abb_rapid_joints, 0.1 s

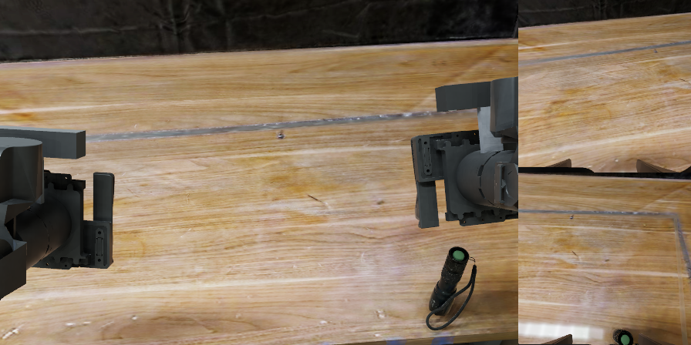R joints -6 73 72 -42 -6 -6, 337 -269 222, 73 4 -68, 5 -100 0, 73. L joints -14 69 62 -29 -3 -2, 340 177 213, 80 -14 -58, -17 -99 -1, 74. Camera -118 0 769, 70 -6 -71, -9 -100 -1
T_ROB_R: MoveAbsJ [-5.5,73.5,71.6,-41.7,-6.1,-5.9], vmax, fine, tool0;
T_ROB_R: g_MoveTo 72.7;
T_ROB_L: MoveAbsJ [-13.8,68.9,62.0,-28.7,-3.3,-1.7], vmax, fine, tool0;
T_ROB_L: g_MoveTo 73.8;

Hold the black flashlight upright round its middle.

T_ROB_R: MoveAbsJ [-7.9,73.9,71.5,-43.5,-11.2,-10.6], vmax, fine, tool0;
T_ROB_L: MoveAbsJ [-18.4,69.1,56.3,-21.4,-5.6,-3.4], vmax, fine, tool0;
